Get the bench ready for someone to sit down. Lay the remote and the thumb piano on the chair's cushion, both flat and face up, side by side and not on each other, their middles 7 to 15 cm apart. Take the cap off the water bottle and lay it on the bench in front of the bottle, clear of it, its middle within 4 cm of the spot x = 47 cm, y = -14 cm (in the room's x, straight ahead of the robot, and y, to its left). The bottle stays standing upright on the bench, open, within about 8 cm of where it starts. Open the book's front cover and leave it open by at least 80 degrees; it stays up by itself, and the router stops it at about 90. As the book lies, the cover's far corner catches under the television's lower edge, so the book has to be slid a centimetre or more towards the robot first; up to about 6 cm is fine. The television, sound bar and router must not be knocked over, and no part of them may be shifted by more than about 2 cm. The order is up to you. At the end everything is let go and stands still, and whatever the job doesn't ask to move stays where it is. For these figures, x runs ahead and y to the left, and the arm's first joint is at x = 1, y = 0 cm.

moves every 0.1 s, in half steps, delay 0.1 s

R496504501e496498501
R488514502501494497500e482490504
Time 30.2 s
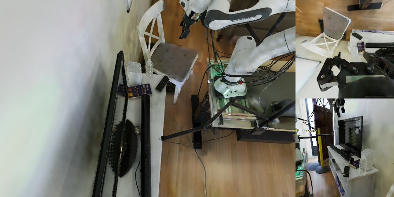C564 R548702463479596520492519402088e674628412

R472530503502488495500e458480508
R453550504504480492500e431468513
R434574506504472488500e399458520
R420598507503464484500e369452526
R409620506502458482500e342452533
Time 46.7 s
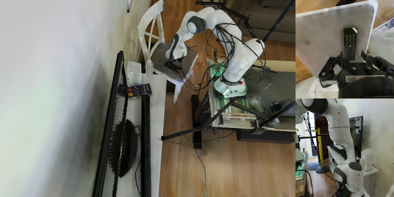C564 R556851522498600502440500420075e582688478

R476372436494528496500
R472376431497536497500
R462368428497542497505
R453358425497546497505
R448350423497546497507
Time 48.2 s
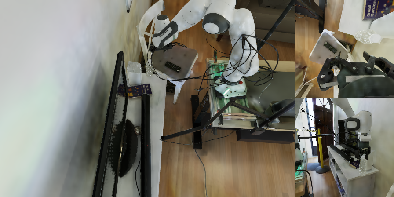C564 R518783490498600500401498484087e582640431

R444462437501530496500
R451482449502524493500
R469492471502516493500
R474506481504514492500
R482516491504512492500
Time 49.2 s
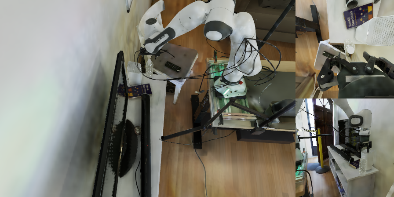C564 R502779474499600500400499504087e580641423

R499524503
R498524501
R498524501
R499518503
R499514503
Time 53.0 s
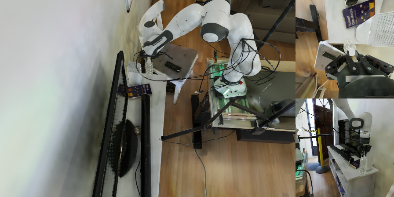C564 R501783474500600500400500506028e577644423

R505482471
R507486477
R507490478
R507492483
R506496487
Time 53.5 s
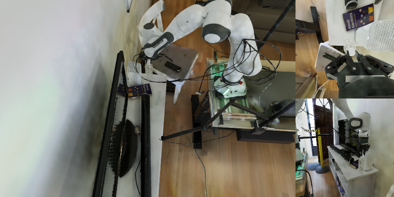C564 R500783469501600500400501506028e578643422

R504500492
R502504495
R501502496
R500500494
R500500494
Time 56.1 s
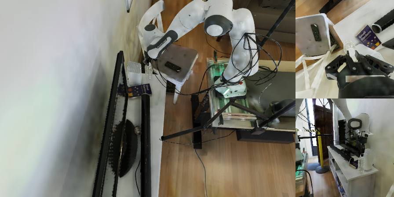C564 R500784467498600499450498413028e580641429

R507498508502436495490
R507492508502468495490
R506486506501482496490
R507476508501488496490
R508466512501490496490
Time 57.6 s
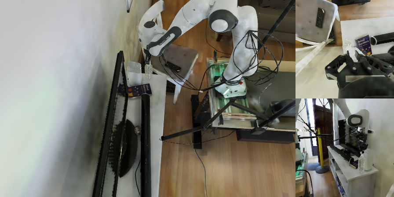C564 R500777466498600499483498401028e585638431

R512490515502496495490
R506492513
R502496506
hold
R497502497
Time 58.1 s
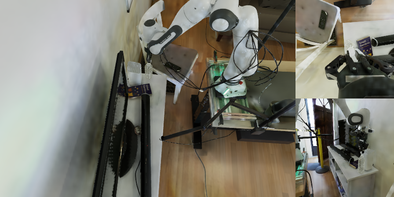C564 R502776468500600500484500401028e586637431

R495502498
R495502498
R496502499
R496502501
R497502503
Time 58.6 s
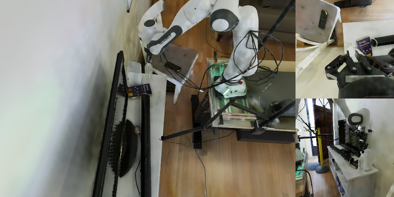C564 R501776468500600500485500401028e586637431

R497502503
R498502501
R498504501
R498504501
R526504491500508500490
R553502482500516500490
R581500470501524502490
R597494462501530504490
R591486462500528506490
R593492462501530508490
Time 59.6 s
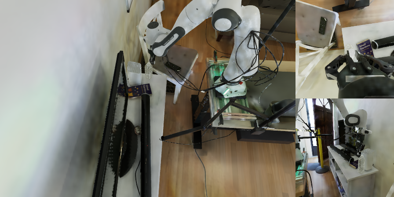C564 R510778466503600500476501403028e588635430

R594502461501534508490
R581506466503532508490
R566530471503538508490
R550550474503544508490
R534544482501538508490
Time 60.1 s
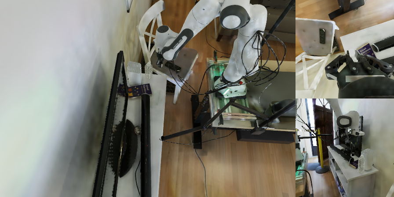C564 R524781461502600501459501409028e593631428

R518560490501538508490
R504574494503540508490
R496584495503540508490
R494598494502540506490
R490604495502540506490
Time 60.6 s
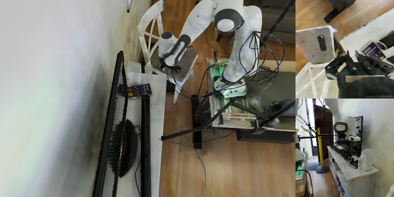C564 R528792460500600502441501419028e587635428

R485602499502540506490
R484604503500530506490
R485604505500520506490
R485600505499514504490
R486590507499512504490
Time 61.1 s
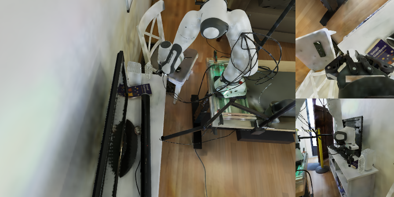C564 R527809459500600503430502429028e575647430

R484578503499510504490
R484564501500508506490
R485542501498508507490
R487534500498508507490
R489528499498508507490
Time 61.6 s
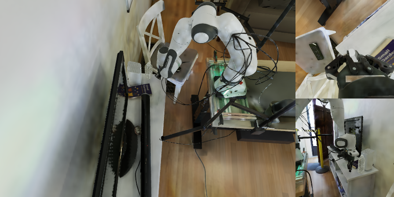C564 R526822460500600503429502430028e568657433

R489526499500506506490
R491526499500506506490
R493524498499506504490
R495524498499506504490
R495524498499506504490
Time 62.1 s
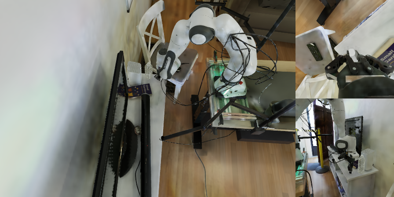C564 R525826460500600503429502430028e566661434

R495522498498506507490
R495516498498506507490
R497510497498506507490
R497506499499506504521
R496502499499506504521
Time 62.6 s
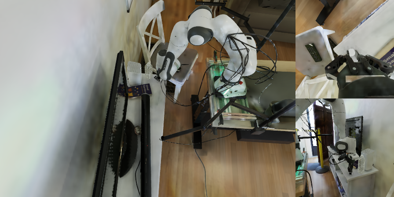C564 R525828460500600503428502430028e565663435

R497502497499506504521
R497502497499504504513
hold
hold
hold
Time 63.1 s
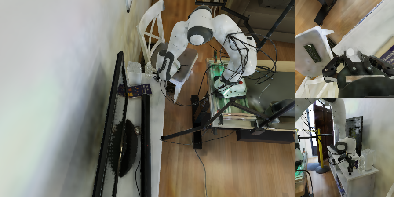C564 R524829460498600503427500432049e565664436

hold
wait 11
R503468497
R504440494
R502418480499508503500
R501406466498518505500
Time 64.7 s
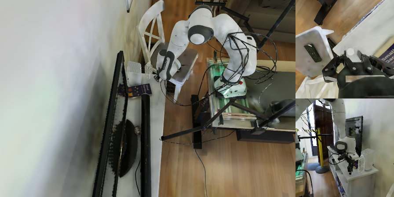C564 R524826459497600503426500432049e566662436

R500412445494530508492
R499424429491542511492
R496436417488548515484
R494444415489552517490
R491450419489554518482
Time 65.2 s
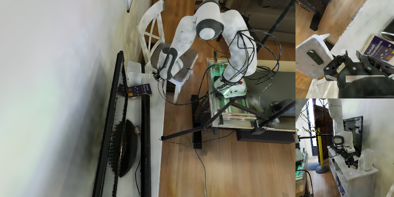C564 R522814449490599500415491448034e572651432

R488450424489556518491
R482454430489556518482
R476458436487556517491
R468464443488554519481
R460470451488554519490
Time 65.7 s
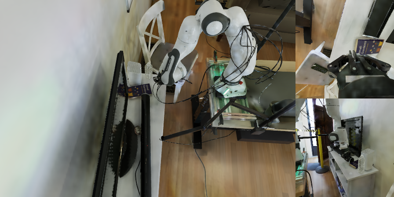C564 R519806435478597500405478478010e575648433

R442480455488544521491
R425492454489532523500
R427504462490522520500
R412516471490518520500
R398526480491514522500e458568525
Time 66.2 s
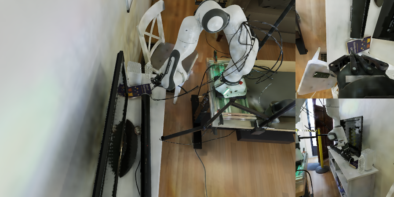C564 R511801427466594503406466497000e574650437

R385530487491514524500e455578522
R406528490491510518500
R407534494493510517500
R399534497494510519500
R387536497493512523500
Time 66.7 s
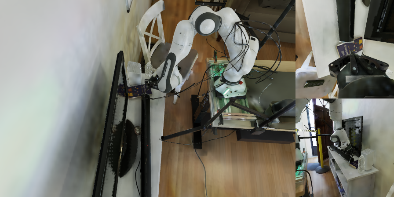C564 R496803425456590502410456502000e569659440

R406534497494510519500
R406540497493508517500e463572492
R406540497494506515500e466568482
R404538499496504514500
R412538497498504511500
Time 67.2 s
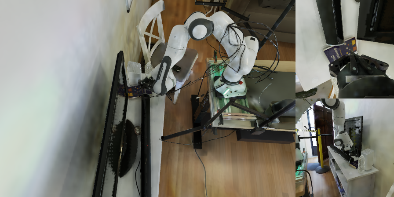C564 R482807425447585503415447506000e564669441

R430532494497504510500
R439530496496502508500
R446528497496502506500
R451528500496502506500e484534478
R456526501496502506500
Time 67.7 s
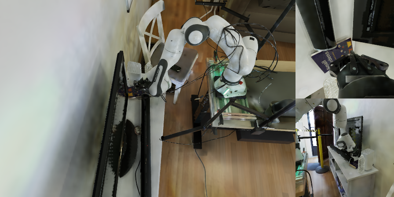C564 R473810425443582503418443506000e561676439

R461526497
R465526495
R464524493
R463524496496500501500
R469522496
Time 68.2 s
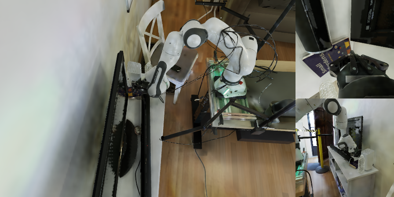C564 R469812426441581504419441506000e560679437

R475520496
R481520494
R483518495
R486514496
R490510497
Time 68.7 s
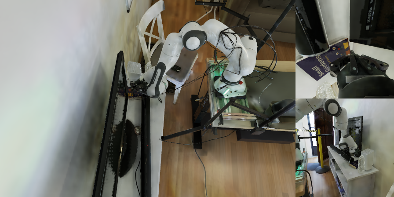C564 R466813425441581503419441507000e559681436

R495504498
hold
hold
hold
hold
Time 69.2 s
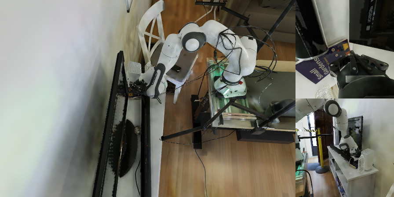C564 R465815425441581502420441507000e559682435

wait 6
R484506501499500504500
R465514502501500508500
R446522504499500511500
R434532506500502513500
R436538505500502513500
R438542505500502513500
R450542502500502513500
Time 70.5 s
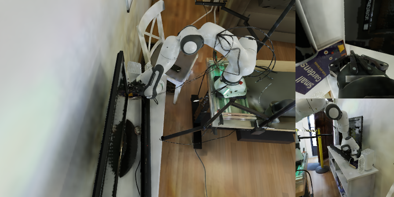C564 R457817425437578502423437507000e558688435

R458542502500502513500
R471540502501504510500e494564487
R477538502501504508500e495556485
R484526501502504506500
R486516503502504506500
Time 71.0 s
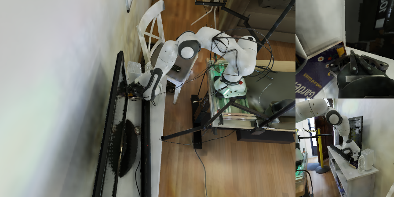C564 R453823425434575501425435507000e557697435

R496508506
R505504507501502502500
R515504512
R524504513502502499500
R527504512501502497500
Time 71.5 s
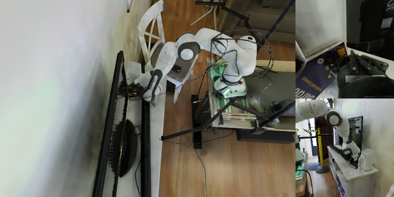C564 R452824425434575501425434507000e556699434

R530500513
R532500512
R536500513501504496500
R539500514500504494500e501474504
R540500512500502494500
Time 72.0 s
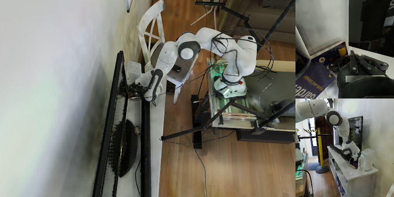C564 R454824426435576502424435507000e557698435

R536502511
R530502508
R526502508
R523504507
R521504505
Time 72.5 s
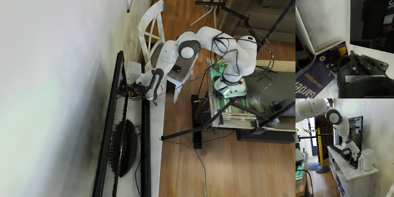C564 R456824426436577502424436507000e557696435

R521504505
R519504506
R517504505
R512504504
R505504502
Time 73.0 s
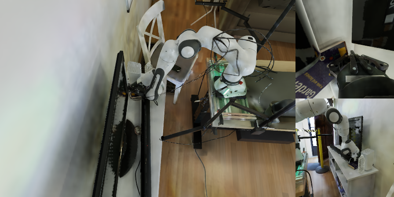C564 R458824427437577502423437507000e557695435

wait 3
R496500499
R496500499
R496500499
R496500499
R496500499
hold
hold
R497476499501502496500
R497454499499502492500
R521432493503496484500
R543412485507490478500
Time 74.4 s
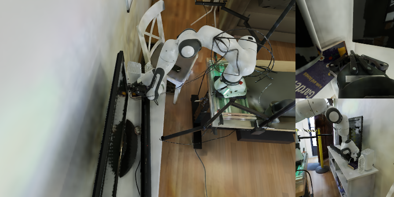C564 R459824428438578502422438508000e557692435

R573404479512486475500
R595402475514482472500
R600416476518476473500
R597428479522472471500
R584444486526466472514
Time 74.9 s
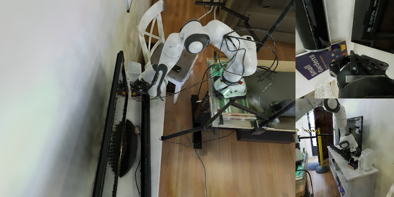C564 R469812425448586502414448497000e560673427

R569452487531462472500
R558458484531458474500
R553462482531456474495
R550464479529454475500
R550468479530454477500
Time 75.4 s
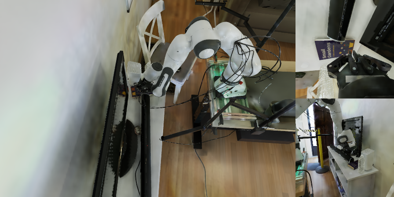C564 R480807424462592509411466469010e565661411

R550468479530452477506
R550470479529452475506
R548472479529450475507
R546472480529450475500
R546474480529450475505
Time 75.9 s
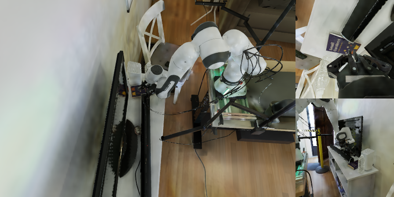C564 R489804423473594519419488443015e571657394

R544478481529450475500
R542482479529450475505
R540488480529450475500
R535496484531450472500
R531502487531450472500
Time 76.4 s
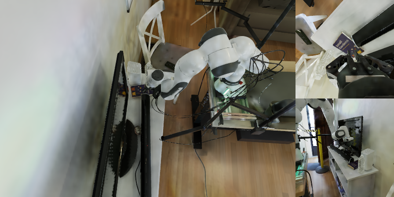C564 R497801421481594530437512423021e578656382

R528508488533450472500
R525512491533450472500
R523518492533452472500
R519522493534452471500
R515524495534452471505
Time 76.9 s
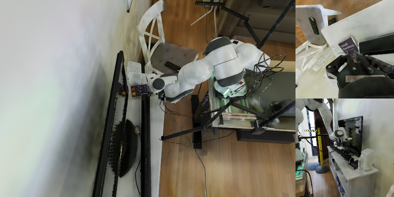C564 R505803421488589543462536415021e583659372

R511526494534452471505
R506528492534452469505
R504530492534452469500
R499532492534450469500
R497534492534450469500
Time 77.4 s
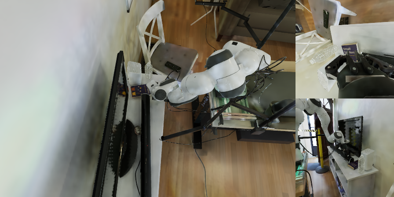C564 R511808422490581557491557418027e586668363

R493542492526462476500
R489548491518472485500
R486548490511482490500
R485546486506486492500
R483544482502488493500
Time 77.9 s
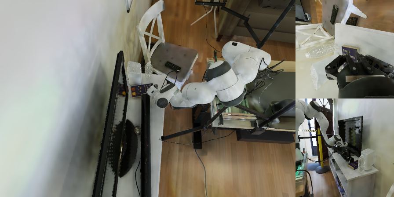C564 R512815425489574566509567427027e588677356

R484540478498490494500
R485538476496492495500
R485538476496494495500e490528501
R487538475494494496500e490526501
R487540475494494496500
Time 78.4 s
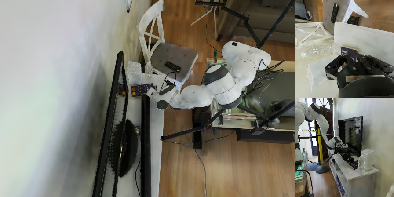C564 R512818425488572568511569428027e587682355

R491536474494496496500
R491532474494496496500
R491526474492496496500
R491524474492496496500
R493522475492496496500
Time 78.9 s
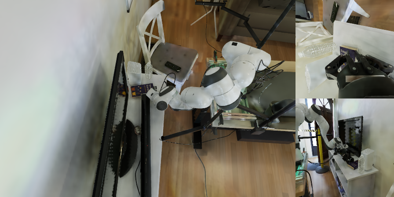C564 R511820425487572568512569429027e587685355

R493522475492496496500
R494520477494496496500
R495514485495496498500
R495506493
hold
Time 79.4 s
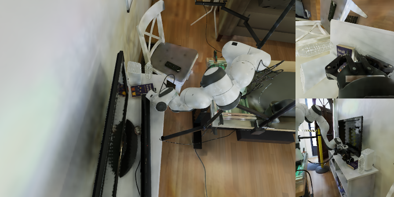C564 R510823422488574566513567427027e586686355

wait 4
R500500506
R498504513
R497502516
R498502518
R499496515
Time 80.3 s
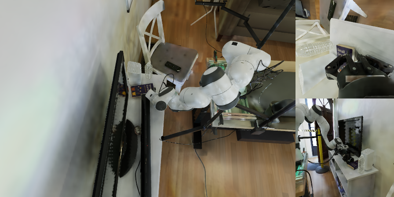C564 R510824423488575565514567427027e585686356

R498492511
R499486509
R500482506
R500476506
R501472508
R501468508
R501462508
